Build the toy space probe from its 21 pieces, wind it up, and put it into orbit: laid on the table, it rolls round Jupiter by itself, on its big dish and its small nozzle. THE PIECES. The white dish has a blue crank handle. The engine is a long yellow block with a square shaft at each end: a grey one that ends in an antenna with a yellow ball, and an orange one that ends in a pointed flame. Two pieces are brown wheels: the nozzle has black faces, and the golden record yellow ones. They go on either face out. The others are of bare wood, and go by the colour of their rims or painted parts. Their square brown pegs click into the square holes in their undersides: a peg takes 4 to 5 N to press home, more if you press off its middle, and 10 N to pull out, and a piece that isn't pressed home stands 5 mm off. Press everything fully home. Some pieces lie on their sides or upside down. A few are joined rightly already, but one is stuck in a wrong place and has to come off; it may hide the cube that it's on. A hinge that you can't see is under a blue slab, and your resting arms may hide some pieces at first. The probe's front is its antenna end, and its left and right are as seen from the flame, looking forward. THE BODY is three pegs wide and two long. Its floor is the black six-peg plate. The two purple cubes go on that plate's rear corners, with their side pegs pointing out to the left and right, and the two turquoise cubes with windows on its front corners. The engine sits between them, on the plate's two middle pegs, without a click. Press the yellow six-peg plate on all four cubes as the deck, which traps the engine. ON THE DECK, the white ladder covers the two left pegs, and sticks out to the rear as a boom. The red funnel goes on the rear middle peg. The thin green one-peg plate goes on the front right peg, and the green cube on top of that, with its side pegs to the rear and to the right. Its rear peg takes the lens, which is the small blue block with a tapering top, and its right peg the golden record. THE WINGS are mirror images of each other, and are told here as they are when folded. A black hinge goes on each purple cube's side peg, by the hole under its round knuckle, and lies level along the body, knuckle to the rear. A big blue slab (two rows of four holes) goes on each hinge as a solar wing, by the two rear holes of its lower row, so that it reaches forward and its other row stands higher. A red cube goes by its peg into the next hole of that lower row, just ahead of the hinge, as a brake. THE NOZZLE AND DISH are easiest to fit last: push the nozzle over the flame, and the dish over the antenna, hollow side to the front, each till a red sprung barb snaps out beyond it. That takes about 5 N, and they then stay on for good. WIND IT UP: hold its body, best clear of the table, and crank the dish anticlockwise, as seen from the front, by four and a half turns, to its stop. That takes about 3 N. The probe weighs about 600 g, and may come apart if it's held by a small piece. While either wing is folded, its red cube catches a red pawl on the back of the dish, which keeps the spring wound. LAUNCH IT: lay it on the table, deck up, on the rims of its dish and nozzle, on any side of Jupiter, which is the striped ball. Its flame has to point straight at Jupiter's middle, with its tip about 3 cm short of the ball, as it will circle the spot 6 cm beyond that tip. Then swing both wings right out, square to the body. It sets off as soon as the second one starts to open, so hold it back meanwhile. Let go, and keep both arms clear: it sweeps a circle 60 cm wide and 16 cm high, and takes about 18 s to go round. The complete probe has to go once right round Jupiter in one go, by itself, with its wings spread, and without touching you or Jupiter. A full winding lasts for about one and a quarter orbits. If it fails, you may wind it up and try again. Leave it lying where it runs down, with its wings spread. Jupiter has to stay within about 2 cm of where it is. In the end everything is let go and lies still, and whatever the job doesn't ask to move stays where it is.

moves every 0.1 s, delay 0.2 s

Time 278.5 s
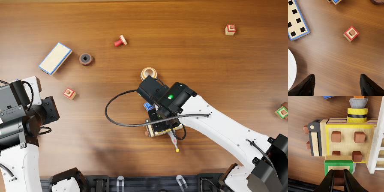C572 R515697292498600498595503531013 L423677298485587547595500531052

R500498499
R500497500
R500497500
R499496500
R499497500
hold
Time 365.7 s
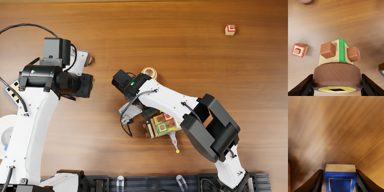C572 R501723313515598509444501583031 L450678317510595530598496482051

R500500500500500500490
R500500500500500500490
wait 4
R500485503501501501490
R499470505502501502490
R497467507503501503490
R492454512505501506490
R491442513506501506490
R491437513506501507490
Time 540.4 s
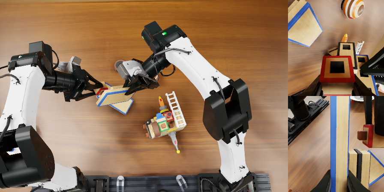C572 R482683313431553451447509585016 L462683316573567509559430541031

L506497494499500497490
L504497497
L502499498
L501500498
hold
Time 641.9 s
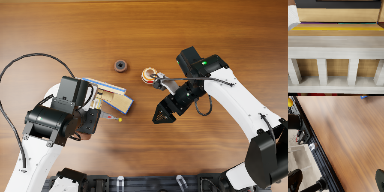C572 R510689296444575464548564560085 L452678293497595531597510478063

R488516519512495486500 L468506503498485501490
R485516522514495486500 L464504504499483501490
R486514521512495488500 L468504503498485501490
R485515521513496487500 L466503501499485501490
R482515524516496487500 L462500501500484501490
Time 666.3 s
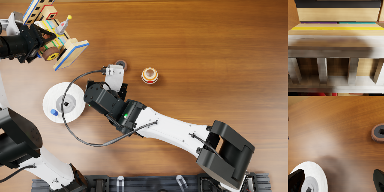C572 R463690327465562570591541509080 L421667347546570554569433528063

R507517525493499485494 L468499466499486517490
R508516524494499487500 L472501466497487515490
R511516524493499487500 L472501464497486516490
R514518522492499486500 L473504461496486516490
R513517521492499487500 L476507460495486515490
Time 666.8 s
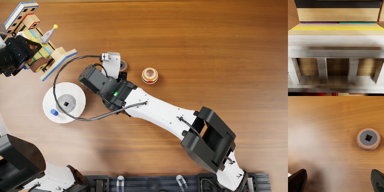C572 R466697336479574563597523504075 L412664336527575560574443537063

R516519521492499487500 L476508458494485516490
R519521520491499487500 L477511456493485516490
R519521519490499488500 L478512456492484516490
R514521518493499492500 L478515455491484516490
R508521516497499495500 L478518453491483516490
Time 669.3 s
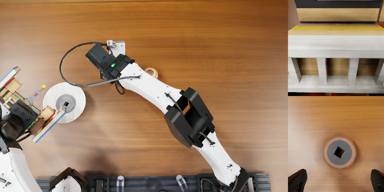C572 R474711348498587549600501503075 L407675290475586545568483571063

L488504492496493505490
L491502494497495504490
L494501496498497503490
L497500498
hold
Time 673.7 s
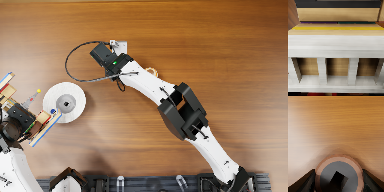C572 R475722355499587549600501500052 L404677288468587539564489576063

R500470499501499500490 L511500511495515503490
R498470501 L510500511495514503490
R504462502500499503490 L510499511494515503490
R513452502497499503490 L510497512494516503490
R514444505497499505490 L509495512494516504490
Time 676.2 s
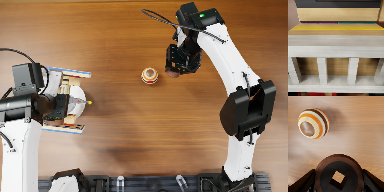C572 R525692333468593483595530489052 L431679303488594533598517487063

R510473465496501525490 L516490512497520507490
R507476471497501520490 L512490512499516506490
R505473472499502521490 L514490511499517506490
R504474469498504524490 L516491510498520507490
R507473464497507527490 L522491511497524508490
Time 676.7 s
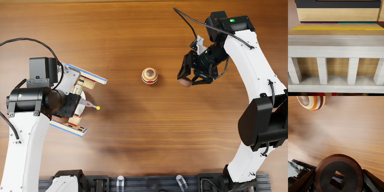C572 R531686324449583477586547480052 L437680305490595531591521465063

R506472468499509527490 L522491510497524508490
R500476477502506522490 L514491509498517507490
R497478480502506520490 L512491508499516506490
R498481481501507519490 L512491508499516507490
R500483481500508519490 L513492507499516506490
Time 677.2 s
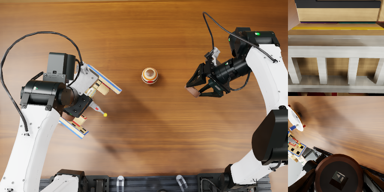C572 R536681314428566479569564467052 L446679307492596529577524440063

R498484486502506515490 L509492507499511505490
R497486488502505513490 L506492507500509504490
R496488489502505511490 L506492507500509504490
R498490488501506511490 L508492507500509504490
R499490489501506510490 L508492507500510504490
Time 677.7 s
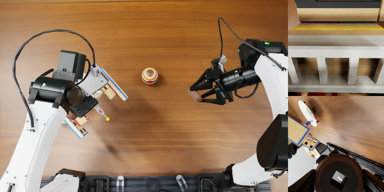C572 R537679310418555483557571458052 L450680307493596527565525429063

R499490490501506510490 L508492506500509504490
R499491490501506510490 L507492506500509504490
R498491492502504508490 L505492506500506504490
R497491494504502507490 L502492506500504503490
R496491494504501505490 L499492506501502502490
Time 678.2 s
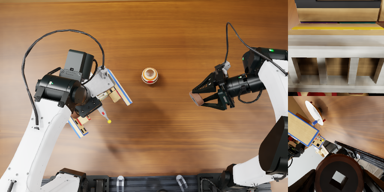C572 R538679308414549486549572451052 L454680307494596527557526422063

R497491494504501505490 L499492506
R497492494504501504490 L499492506
R497492494504501504490 L499492506
R498493496503501504490 L499493505
R499496498502501503490 L499497503
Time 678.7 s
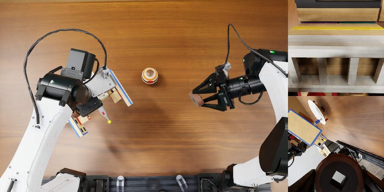C572 R538678307413547488547574452052 L454678308493596527555526421063

R499498499
hold
hold
hold
R502509496493504502490 L509500500499507502490
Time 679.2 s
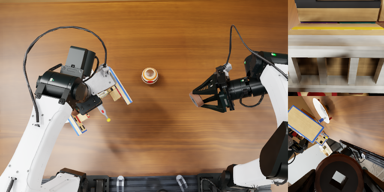C572 R537676307411544489544577453052 L454678309492596527555527421063

R504516493486508504490 L518500499497515505490
R502523491481510505490 L526501498497522506490
R499525492479511506490 L528501497497524506490
R492522493484508504490 L526501496497525507490
R487518496488505503490 L525501496497525507490
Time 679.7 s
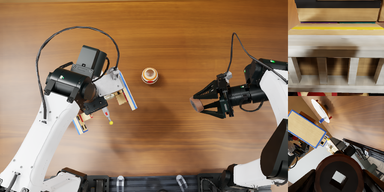C572 R538682302408539491536571440052 L461678308493596526537527411063

R489510498492503501490 L525502495497525507490
R492503498493502501490 L524502494497525508490
R496500500496501500490 L525502493497525508490
R497500501 L524502492497525508490
R497501500 L524502491497525508490
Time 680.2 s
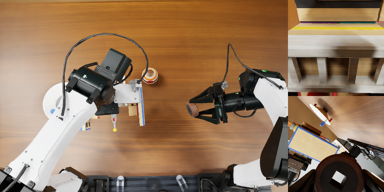C572 R536686301407536493531566431052 L473678306493597524502524403063

R497501500 L523502490497525508490
R498501500 L523502490498526508490
L523502489498526508490
L522502487497526509490
L521503486497525509490
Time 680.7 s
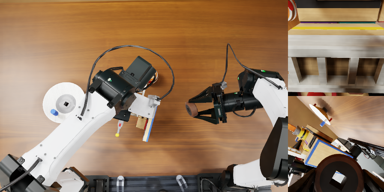C572 R535687301407536492531565431052 L484679303493597523467520407063

L521504486498525509490
L520503485498525509490
L520503484498526509490
L519503484498526509490
L517503484498524509490
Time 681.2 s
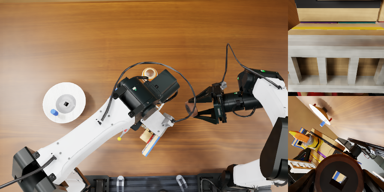C572 R535687301407536492531565431052 L494679296491597523437512424063

L514503486499521508490
L510503488499518507490
L504503493500512506490
L502502494500510506490
L501502495500508505490
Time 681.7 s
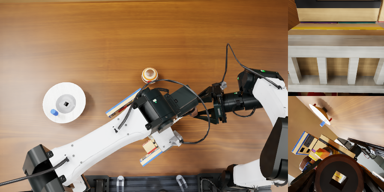C572 R535687301407536492531565431052 L502680291491597523418506443063

L503502494500509505490
L503503493500509505490
L503503493500509505490
L502503493500508505490
L500502495500506505490
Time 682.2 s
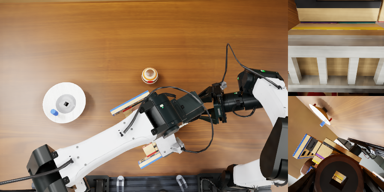C572 R535687301407536492531565431052 L505680289491597524412503452063

L498502498500504504490
L497502499500502503490
L496502500500501503490
L496502500500501503490
L496502500500501503490
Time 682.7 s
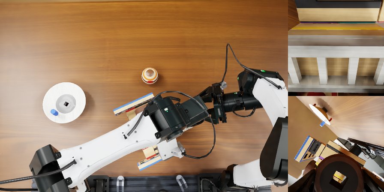C572 R535687301407536492531565431052 L506680288490597524410502457063

L497502500
L497502500
L498502499
L498502499
L498501499
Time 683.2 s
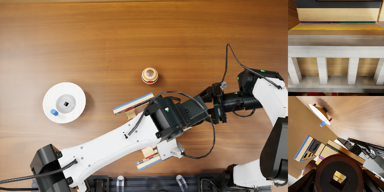C572 R535687301407536492531565431052 L505680288489596524410500457063

L498502499
L499502499
L499502499
L499502499
L499502499
L499502499
R498501500 L499502499
R497503499 L499502499
R496503497498501501490
R495504495497502501490
R495503495496502501490
R494501495496502502490
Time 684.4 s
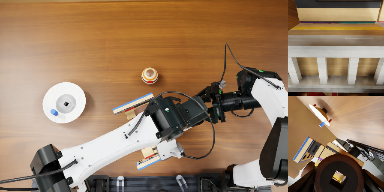C572 R534688302408537492533567433052 L505680288488596524409500458063

R495498496497502502490
R496497495497502502490
R497495496498502502490
R498495497498502502490
R498495498499502502490
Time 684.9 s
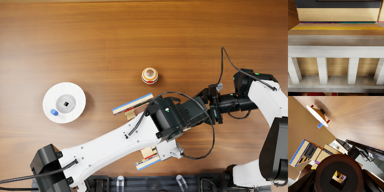C572 R533690301408537492533565431052 L505681288488596524409499458063

R498495498499502502490
R499496498
R499498499
hold
hold
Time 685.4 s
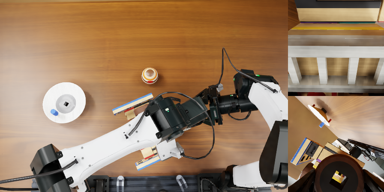C572 R533689300407536493530565430052 L505681287488596524409499458063

hold
hold
R499500499
R497500498
R496500498
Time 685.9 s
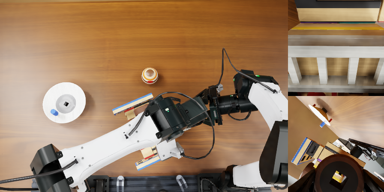C572 R532689300407536493530565430052 L505681287488596524409499458063

R495500498
R494500497
R493499496
R493499496
R492499497
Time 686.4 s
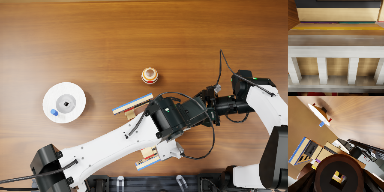C572 R530689299407536493531566432052 L505681287488596524409499458063

R492500497
R492500496497501500490
R495500497497501500490
R497499498497501500490
hold
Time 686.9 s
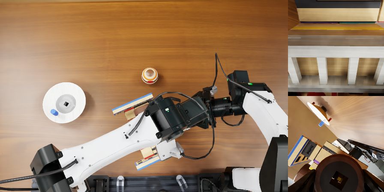C572 R527689298407537494531566432052 L504681287487596524409499458063

hold
hold
hold
R493498496498499502490 L505498502501500497490
R488496493497499504490 L510497503502500495490
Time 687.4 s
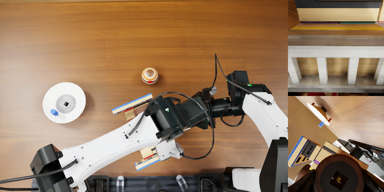C572 R527689298407537494531565431052 L504681287487596524409499458063

R484494490496499505490 L515495504502499493490
R481491486494498507490 L520493505503499490490
R482490486493498507490 L523492505503499489490
R485490488493498507490 L520491504502499490490
R489490491494499507490 L520491504502499490490
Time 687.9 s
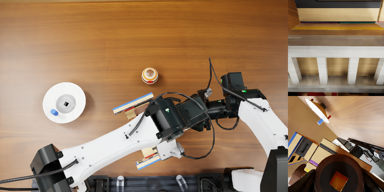C572 R522689295407536492531566432052 L505681288488596525409500458063

R491490492495498507490 L521491505502499490490
R492490492495498507490 L521491505503499490490
R492490492496497507490 L521491505503499490490
R494492494497498506490 L517493504502499492490
R495493496498498505490 L513494502501499493490
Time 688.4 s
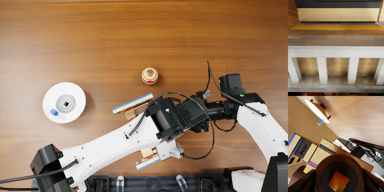C572 R522689295407536493530565430052 L505681288487596525409499458063

R496494497498499504490 L510495502501500495490
R497494497498499504490 L510495502501500495490
R498495498499499503490 L508496501500500496490
R499496500499499502490 L505497500500500497490
R500497502500500501490 L502498500499500498490
R501498503 L499499499499500500490
R501498503501500500490
R501498503
R501498503
R501498503
R501498503
R501498503
R501498504
R501498504
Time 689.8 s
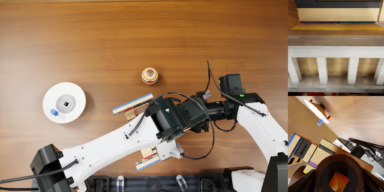C572 R522689295407536493530564429052 L505681287488596524409499458063

R501498504
R500498504
R500498504
R500498504
R500499503
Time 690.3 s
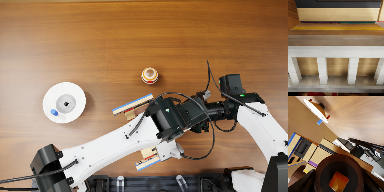C572 R522689295407536493531565430052 L505681287488596524409499458063

R500499502
hold
hold
R499499501500500501523
R500499501500500501523
R500500500499500500514
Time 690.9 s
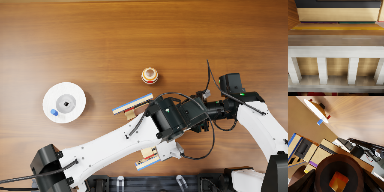C572 R522689295407536493531565430059 L505681287488596525409499458063

R501504498
R501505498
R501505498
R501505498 L485499500500496498490
R501504498 L470499499500491497490
R501504498 L467500498500491498490
R511504501500501497500 L462501504500487497490
